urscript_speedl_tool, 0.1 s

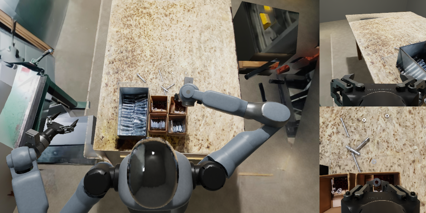R 132 1103 414, -5 97 26, 99 8 -12, 19. L -466 976 274, 30 56 77, 93 1 -37, 103. Camera 1248, 1 95 32, 100 -1 0

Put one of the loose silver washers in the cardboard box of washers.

speedl(in_tool([-0.074, 0.008, 0.221, 0.01, 0.10, 0.02]), a=5) # right
rq_move(237) # right
speedl(in_tool([0.000, 0.000, 0.000, 0.00, 0.00, 0.00]), a=5) # left
rq_move(0) # left
